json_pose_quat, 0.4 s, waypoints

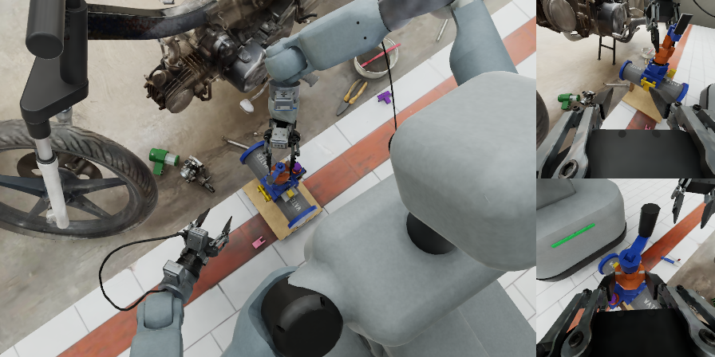R 288 41 276, -58 40 -71, 60 80 -3, 50. L 276 238 268, 50 -74 -44, -79 -60 11, 62. Camera 48 229 1376, 21 -13 -97, -53 -84 0
{"right": {"position": [0.288, 0.041, 0.276], "rotation": [0.367, -0.298, -0.875, -0.106], "gripper": 0.050}, "left": {"position": [0.276, 0.238, 0.268], "rotation": [0.277, 0.773, -0.351, 0.451], "gripper": 0.062}}

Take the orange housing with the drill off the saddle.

{"right": {"position": [0.284, 0.043, 0.316], "rotation": [0.368, -0.296, -0.875, -0.109], "gripper": 0.009}, "left": {"position": [0.334, 0.237, 0.228], "rotation": [0.151, 0.890, -0.100, 0.419], "gripper": 0.060}}
